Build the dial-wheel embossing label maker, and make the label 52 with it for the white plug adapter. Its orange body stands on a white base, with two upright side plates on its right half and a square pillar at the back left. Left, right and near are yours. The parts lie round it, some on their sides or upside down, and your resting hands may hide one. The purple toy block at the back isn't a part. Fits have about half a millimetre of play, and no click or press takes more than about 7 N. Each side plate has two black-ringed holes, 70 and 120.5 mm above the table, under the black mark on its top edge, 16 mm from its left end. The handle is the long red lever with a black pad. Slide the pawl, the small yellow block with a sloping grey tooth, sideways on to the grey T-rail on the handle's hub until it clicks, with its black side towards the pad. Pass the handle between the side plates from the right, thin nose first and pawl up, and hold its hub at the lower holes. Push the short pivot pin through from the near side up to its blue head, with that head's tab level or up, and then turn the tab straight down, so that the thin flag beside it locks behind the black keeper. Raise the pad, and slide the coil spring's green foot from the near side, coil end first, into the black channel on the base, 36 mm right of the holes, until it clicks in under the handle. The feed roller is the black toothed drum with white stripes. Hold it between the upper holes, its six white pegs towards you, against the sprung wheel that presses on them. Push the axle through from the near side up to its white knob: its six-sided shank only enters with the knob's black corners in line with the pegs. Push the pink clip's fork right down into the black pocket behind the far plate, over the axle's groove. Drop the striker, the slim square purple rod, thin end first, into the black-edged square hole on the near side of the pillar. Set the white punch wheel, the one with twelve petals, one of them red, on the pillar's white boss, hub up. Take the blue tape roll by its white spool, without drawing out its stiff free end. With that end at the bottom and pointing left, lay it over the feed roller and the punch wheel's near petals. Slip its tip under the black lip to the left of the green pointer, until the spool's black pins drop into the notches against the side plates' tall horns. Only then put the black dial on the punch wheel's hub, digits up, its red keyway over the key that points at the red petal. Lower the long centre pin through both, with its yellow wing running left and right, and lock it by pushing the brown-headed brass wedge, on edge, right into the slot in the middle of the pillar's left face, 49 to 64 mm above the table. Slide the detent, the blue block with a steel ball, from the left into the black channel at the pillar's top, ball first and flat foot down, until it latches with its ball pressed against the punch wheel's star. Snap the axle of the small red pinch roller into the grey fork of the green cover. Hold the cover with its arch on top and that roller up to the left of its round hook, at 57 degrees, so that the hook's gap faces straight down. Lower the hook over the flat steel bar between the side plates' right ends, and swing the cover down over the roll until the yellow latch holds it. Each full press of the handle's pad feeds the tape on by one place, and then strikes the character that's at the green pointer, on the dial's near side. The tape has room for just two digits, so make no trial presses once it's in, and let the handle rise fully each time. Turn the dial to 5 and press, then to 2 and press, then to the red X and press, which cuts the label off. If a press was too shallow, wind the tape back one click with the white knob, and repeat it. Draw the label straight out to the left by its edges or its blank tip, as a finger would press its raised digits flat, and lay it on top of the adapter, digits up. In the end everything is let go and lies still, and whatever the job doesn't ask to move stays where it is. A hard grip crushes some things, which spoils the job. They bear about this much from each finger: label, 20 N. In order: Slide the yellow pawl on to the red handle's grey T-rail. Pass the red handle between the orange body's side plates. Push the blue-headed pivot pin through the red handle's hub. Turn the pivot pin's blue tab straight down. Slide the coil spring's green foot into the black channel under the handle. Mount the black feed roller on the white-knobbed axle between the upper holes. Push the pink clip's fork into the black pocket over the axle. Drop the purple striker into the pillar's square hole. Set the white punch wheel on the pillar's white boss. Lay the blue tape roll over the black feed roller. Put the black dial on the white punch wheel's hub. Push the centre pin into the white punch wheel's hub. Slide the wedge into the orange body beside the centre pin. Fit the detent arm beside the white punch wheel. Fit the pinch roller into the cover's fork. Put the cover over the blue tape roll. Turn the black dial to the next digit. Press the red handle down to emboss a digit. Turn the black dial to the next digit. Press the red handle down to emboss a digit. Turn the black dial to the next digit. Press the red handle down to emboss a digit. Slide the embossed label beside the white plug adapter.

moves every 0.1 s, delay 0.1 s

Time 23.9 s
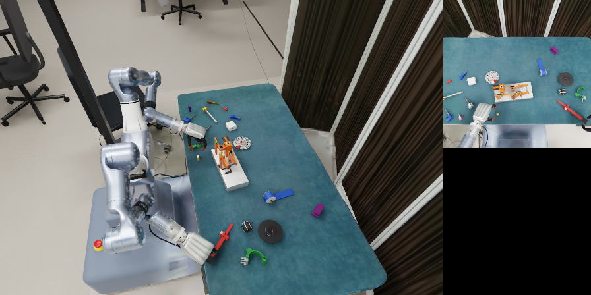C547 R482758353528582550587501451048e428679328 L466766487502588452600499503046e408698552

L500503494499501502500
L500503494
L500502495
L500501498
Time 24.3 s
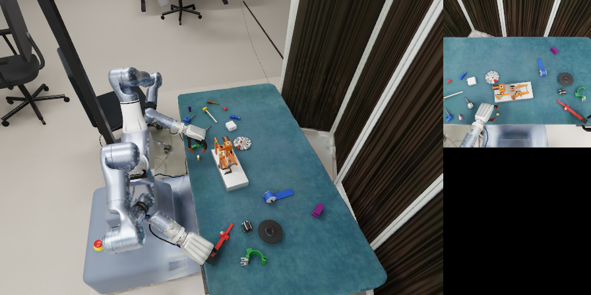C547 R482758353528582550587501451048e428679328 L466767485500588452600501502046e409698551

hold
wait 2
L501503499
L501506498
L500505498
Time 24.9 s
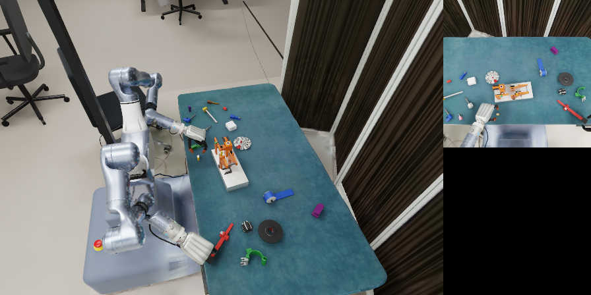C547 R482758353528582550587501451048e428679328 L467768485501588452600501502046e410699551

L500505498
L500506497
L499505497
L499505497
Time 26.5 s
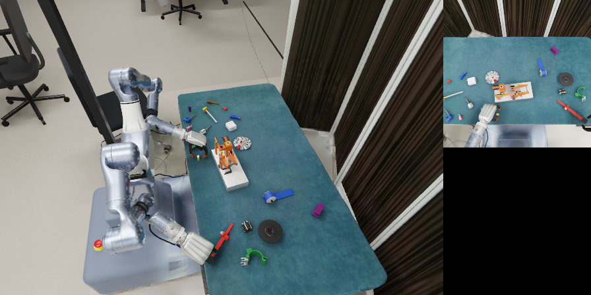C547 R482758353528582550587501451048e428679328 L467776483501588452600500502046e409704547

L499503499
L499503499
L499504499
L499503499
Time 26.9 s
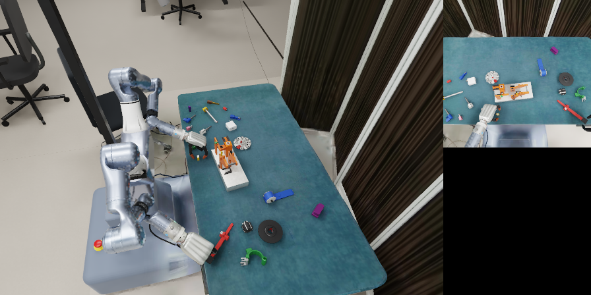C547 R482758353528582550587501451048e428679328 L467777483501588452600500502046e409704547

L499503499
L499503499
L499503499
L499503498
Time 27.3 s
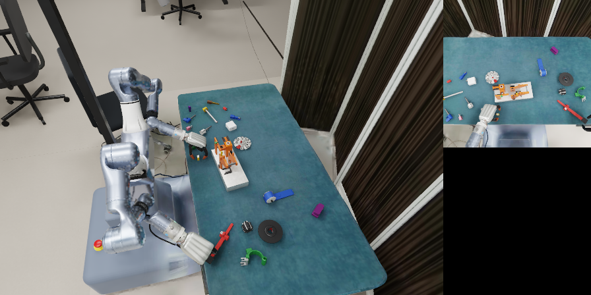C547 R482758353528582550587501451048e428679328 L467779484501588452600500502046e409704546

L499503499
L499503499
L500504499
L499503498
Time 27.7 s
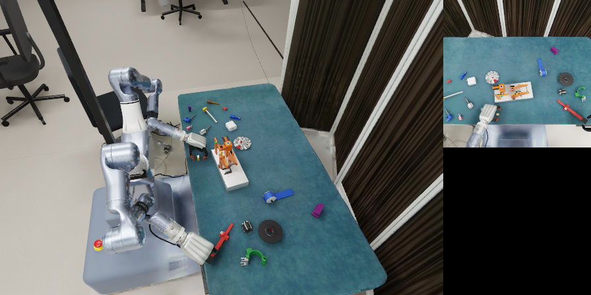C547 R482758353528582550587501451048e428679328 L467780484501588452600500502046e409705546

L499503499
L499503499
L500500500
hold
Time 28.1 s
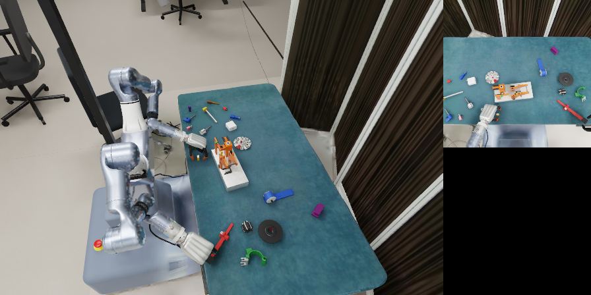C547 R482758353528582550587501451048e428679328 L467780483501588452600500502045e409705546

hold
hold
hold
L500499500
L500498500
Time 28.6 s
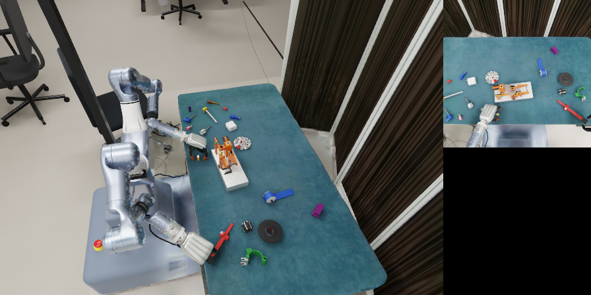C547 R482758353528582550587501451048e428679328 L467780483501588452600501502045e409705546

L499497502
L498497504
L498498504500501500474
L499499501500501500474
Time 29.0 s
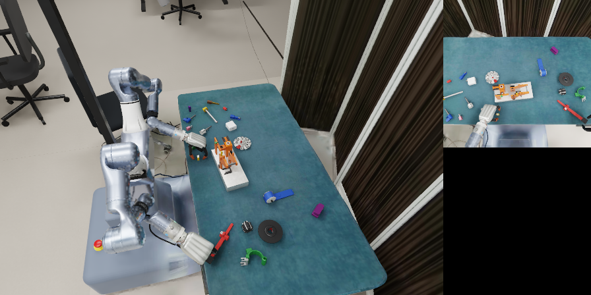C547 R482758353528582550587501451048e428679328 L466780485500588452600501502028e409704547

L500499499500500499494
hold
hold
hold
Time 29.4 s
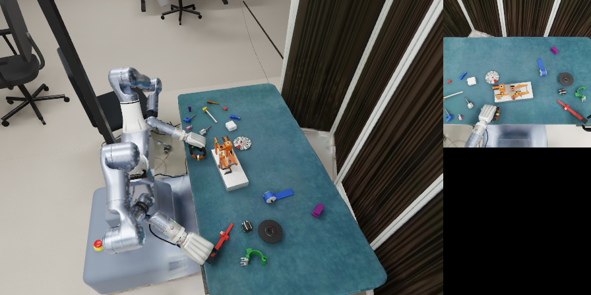C547 R482758353528582550587501451048e428679328 L466779484500588452600500501017e409704547

hold
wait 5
L500500500500500500482
L500500500500500500482
L500500500500500500494
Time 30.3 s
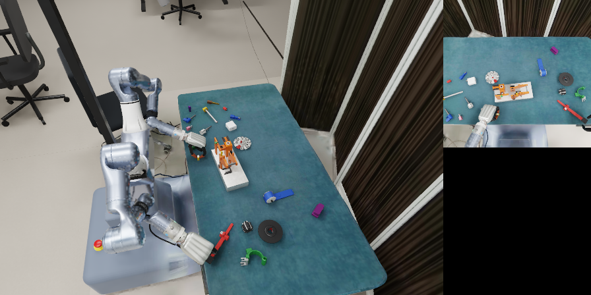C547 R482758353528582550587501451048e428679328 L466779484501588452600500502011e409703548

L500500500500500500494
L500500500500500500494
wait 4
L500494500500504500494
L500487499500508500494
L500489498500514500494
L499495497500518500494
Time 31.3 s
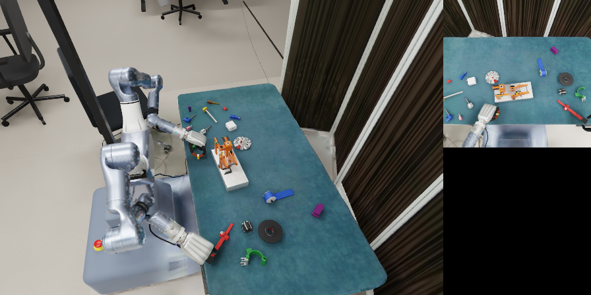C547 R482758353528582550587501451048e428679328 L466776484497587451600500494005e411699550

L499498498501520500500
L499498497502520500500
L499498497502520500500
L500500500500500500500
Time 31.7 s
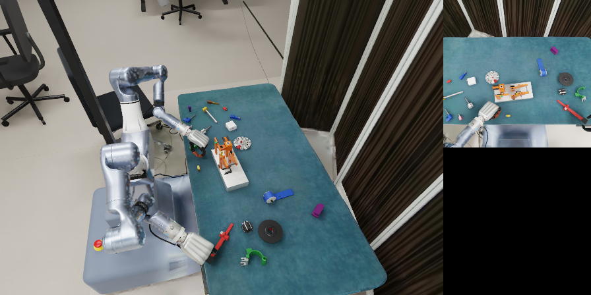C547 R482758353528582550587501451048e428679328 L466775482484587454595500468000e417689554

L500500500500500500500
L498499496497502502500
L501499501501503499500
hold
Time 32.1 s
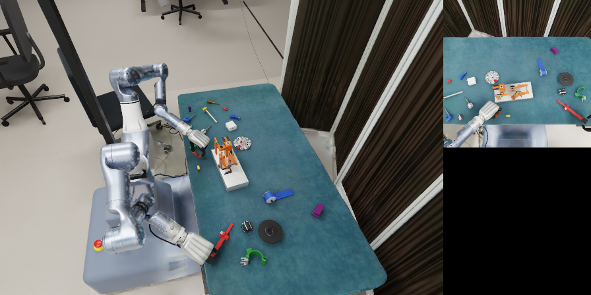C547 R482758353528582550587501451048e428679328 L466775482483587454594500465000e419687555

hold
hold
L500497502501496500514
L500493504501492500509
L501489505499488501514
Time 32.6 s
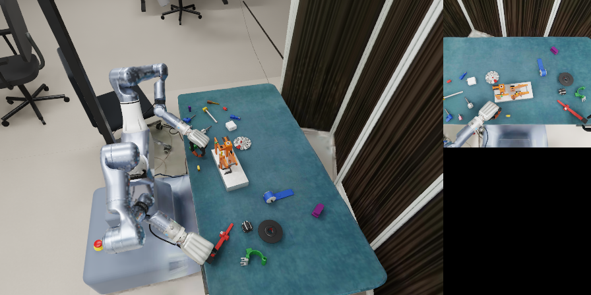C547 R482758353528582550587501451048e428679328 L466773483485588454595501470005e417688555

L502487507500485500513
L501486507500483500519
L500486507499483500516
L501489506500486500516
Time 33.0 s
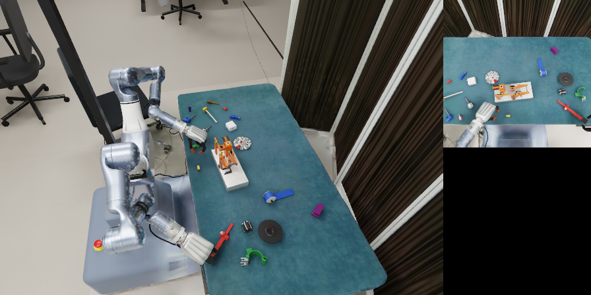C547 R482758353528582550587501451048e428679328 L466769485494588453599500488022e414691554

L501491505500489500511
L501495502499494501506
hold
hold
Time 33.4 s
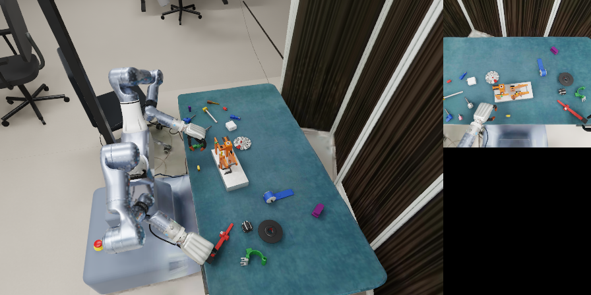C547 R482758353528582550587501451048e428679328 L466766487499588452600501500032e411695553

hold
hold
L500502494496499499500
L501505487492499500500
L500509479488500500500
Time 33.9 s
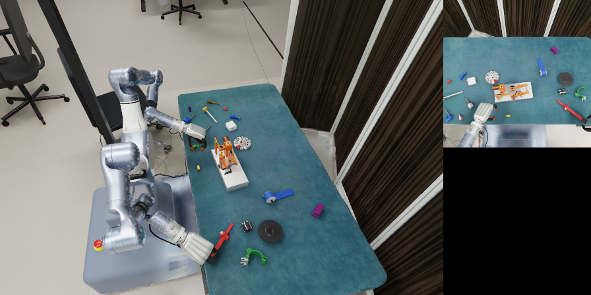C547 R482758353528582550587501451048e428679328 L467766485500585447600501502032e410697552

L501509476486500500500
L499507484491501500500
L499506487493500500500
L500506486492500500500
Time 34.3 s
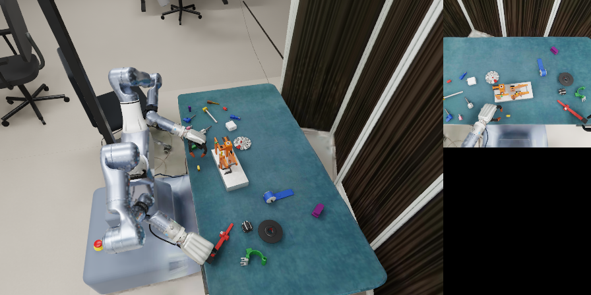C547 R482758353528582550587501451048e428679328 L467769478501576436600500502033e409700551

L499505486492500500500
L499504489494500500500
L499504493496500500500
L500503494497501500500
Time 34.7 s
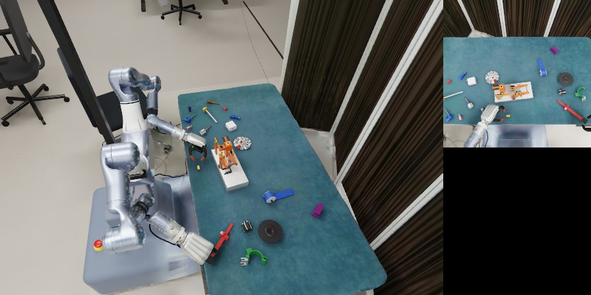C547 R482758353528582550587501451048e428679328 L467771473502569428600500503033e408702549

L500503493497500500500
L499503492496500500500
L499503492495500500500
L499503494497500500500
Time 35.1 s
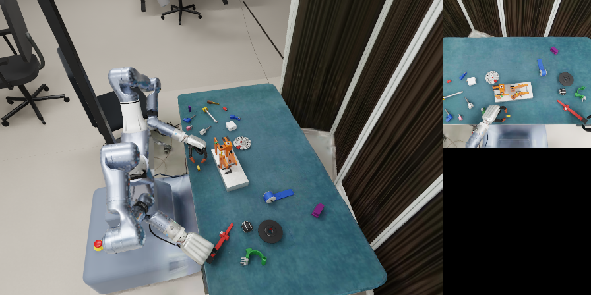C547 R482758353528582550587501451048e428679328 L468771471502565424600500503033e407704548

L499502495
L499501498
hold
hold
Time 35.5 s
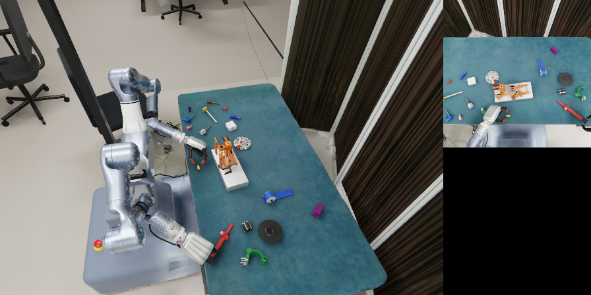C547 R482758353528582550587501451048e428679328 L468772469502564423600500503033e407705547

L500507497
L500512496500501500500
L499509495
L500507496
L500507496
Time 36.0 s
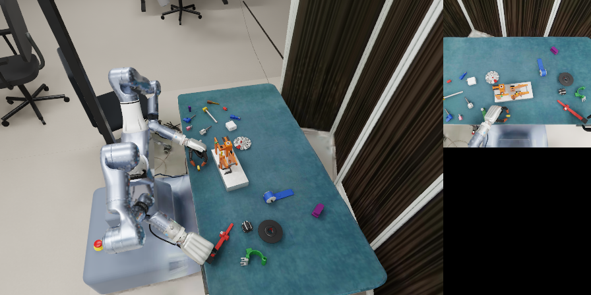C547 R482758353528582550587501451048e428679328 L468776468502564423600500503033e407707545

L499507496
L499507496
L500507496
L500507496
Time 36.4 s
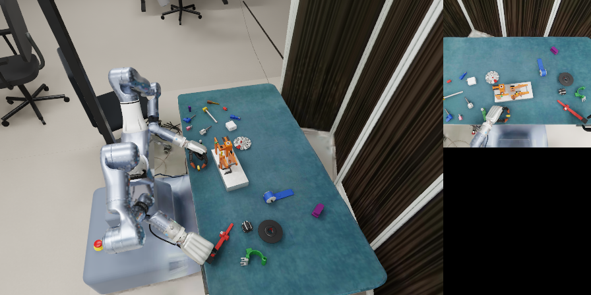C547 R482758353528582550587501451048e428679328 L468778468502564423600500503033e407708543

L499504497
L499501498499501500481
L500500499499501500481
L500501500500501500493
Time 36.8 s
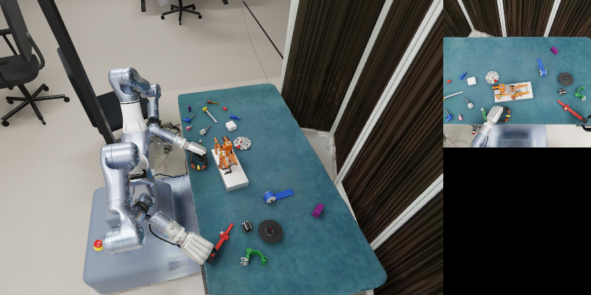C547 R482758353528582550587501451048e428679328 L468780467501563423600500502024e407709542

hold
hold
hold
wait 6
L500500500500500500483
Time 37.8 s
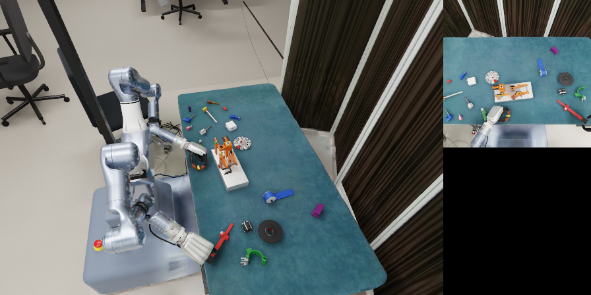C547 R482758353528582550587501451047e428679328 L468780467501563423600500501018e408709542

L500500500500500500483
L500500500500500500493
L500500500500500500493
L500500500500500500493
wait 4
L500492500503502499493
L499484501505504497493
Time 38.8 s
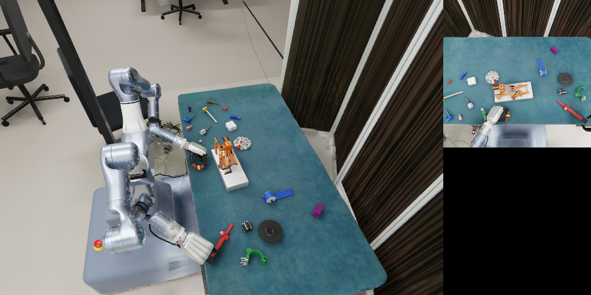C547 R482758353528582550587501451047e428679328 L467779467500565424600500500011e408708543

L500488502507507493493
L501496503510510491493
L500499502512512490494
L500498502512512490494
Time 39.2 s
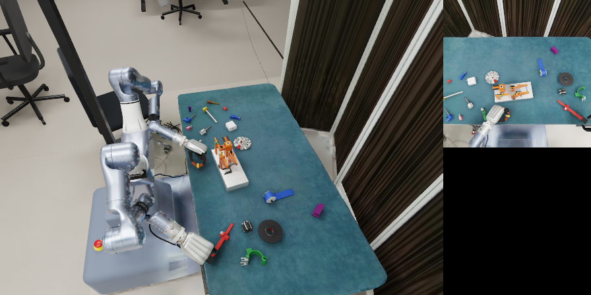C547 R482758353528582550587501451047e428679328 L467776467498575434598489485011e411705545

L500498502511512490494
L500498502511512490494
L500499502512512490494
L500498502511512490494
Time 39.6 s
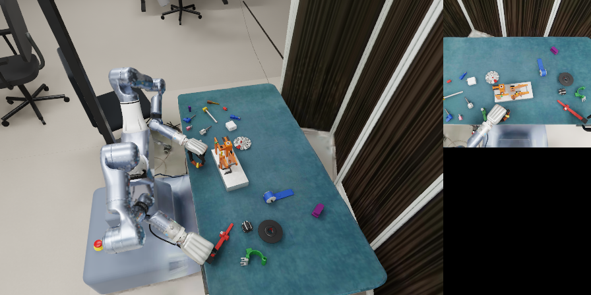C547 R482758353528582550587501451047e428679328 L467776468499584446593481468011e414703546

L500498502511512490494
L500498502512511490494
L500498502511511490494
L500498501511512490494
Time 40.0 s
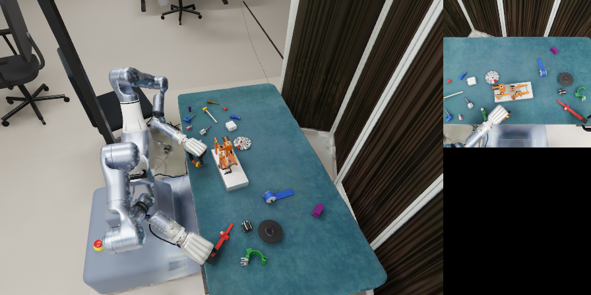C547 R482758353528582550587501451047e428679328 L466775469504593463581475447011e419700546

L500499502512512490494
L500499501511512490494
L499499502511512490494
L499498502511512490494
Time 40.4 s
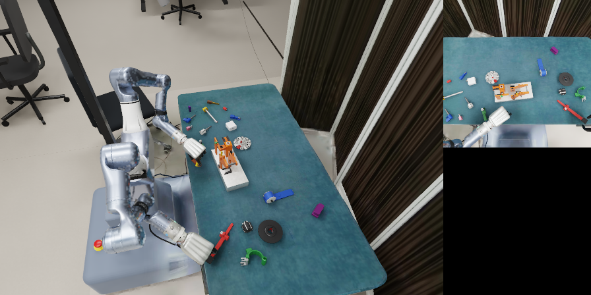C547 R482758353528582550587501451047e428679328 L466775470513597478566475429011e422697547

L499499501511512491494
L500499501512512491494
L499499501512512491494
L498499501511512491494
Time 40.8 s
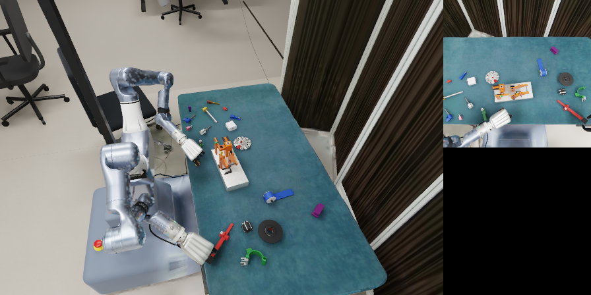C547 R482758353528582550587501451047e428679328 L466775471524597492549481415011e426693547

L498499501511512491494
L499499501511512490494
L499499501511512490494
L499499501511512491494
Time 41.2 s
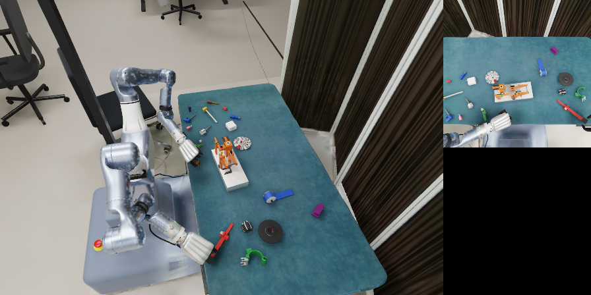C547 R482758353528582550587501451047e428679328 L466775471538593503531490406011e430690546

L499499501511512491494
L499499501511512491494
L498499502511512491494
L498499501512512491494
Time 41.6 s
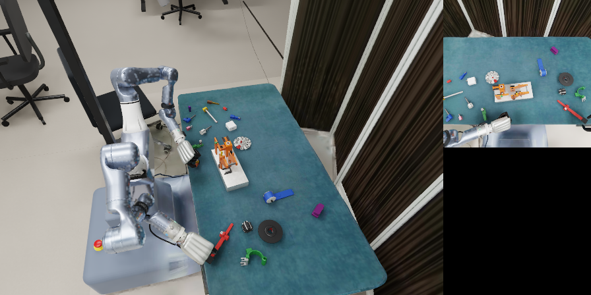C547 R482758353528582550587501451047e428679328 L466774472551585510514503401011e433686546

L498500501511511491494
L499500501510510492494
L499503501506506495494
L499506500
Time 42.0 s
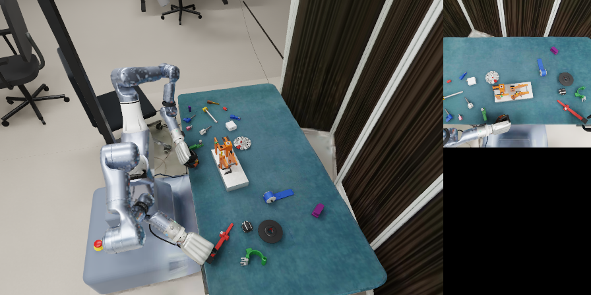C547 R482758353528582550587501451047e428679328 L465775473562577514501516401011e435684545

L499508500
L499507499500501500494
L500506499
L500505499501501499494
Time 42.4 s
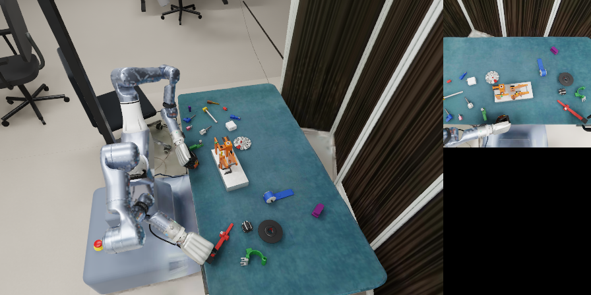C547 R482758353528582550587501451047e428679328 L465778473562577514500517402011e435685544

L500503498
L499501499
hold
hold
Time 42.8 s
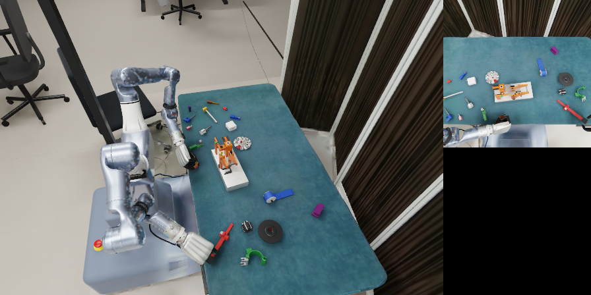C547 R482758353528582550587501451047e428679328 L465779473563576514499518402011e435686544

L500502499500501501494
L499503499500502502494
L499504499501503502494
L499504499501503501494
L500502500
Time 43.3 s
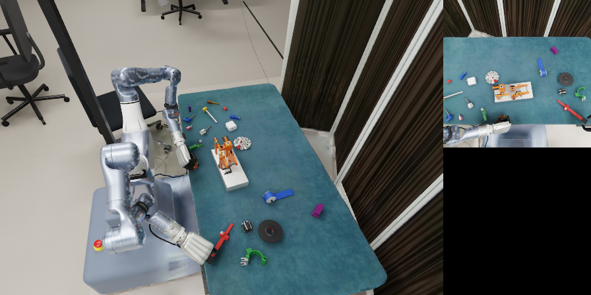C547 R482758353528582550587501451047e428679328 L465780473562578513496519402011e437685543

hold
hold
hold
L500500499500500500527
L500500499500500500527
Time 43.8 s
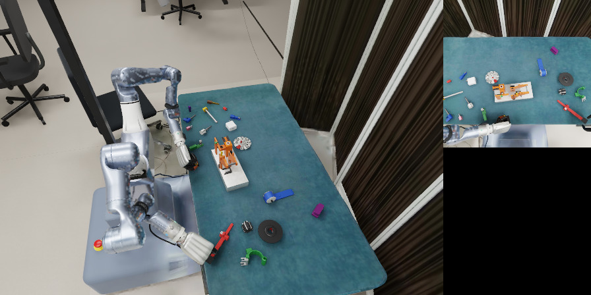C547 R482758353528582550587501451047e428679328 L465780473562578512496519402013e437685542

L500500499500500500516
L500500500500500500505
hold
hold
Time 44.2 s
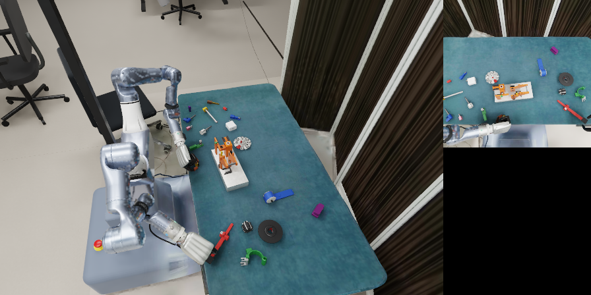C547 R482758353528582550587501451047e428679328 L465780473562578512496519402027e437685543

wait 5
L495487500499499501500
L490475499498498501500
L493476504493494503505
L497482511488490506505
L501484511487489505505
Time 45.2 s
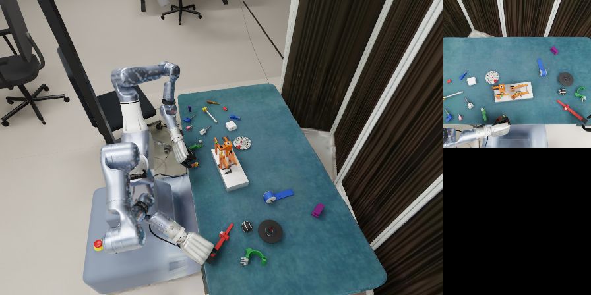C547 R482758353528582550587501451047e428679328 L462772473557581510501511401028e435681546

L501486509487489505500
L501490507487489506500
L502493506488489507500
L502496502489488509505
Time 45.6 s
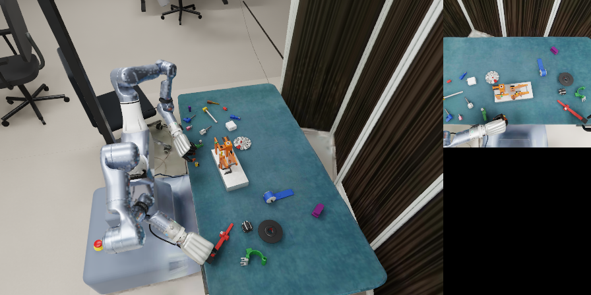C547 R482758353528582550587501451047e428679328 L462767476548587502517493402029e430682550

L502498500490488510500
L502499499490488510500
L503500499490488510500
L503501498490488510500
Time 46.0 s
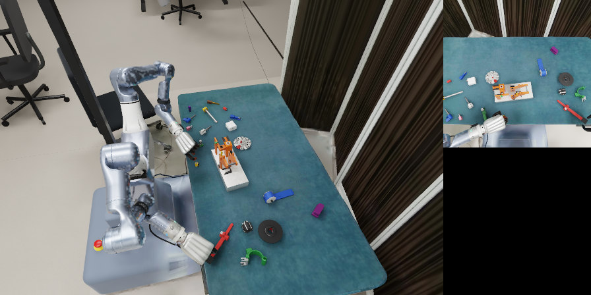C547 R482758353528582550587501451047e428679328 L463767476533594494537481409031e427684551

L503500499490488510500
L502500499490488511500
L503500499490488510500
L503501499490488510500
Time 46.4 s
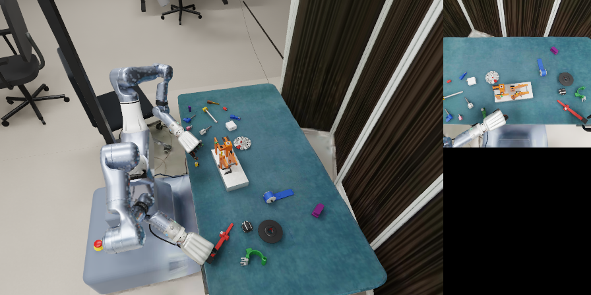C547 R482758353528582550587501451047e428679328 L464767475520597485555476420031e425687551

L502501499490488511500
L502500499490488511505
L502501499491488510505
L502502500491488510500
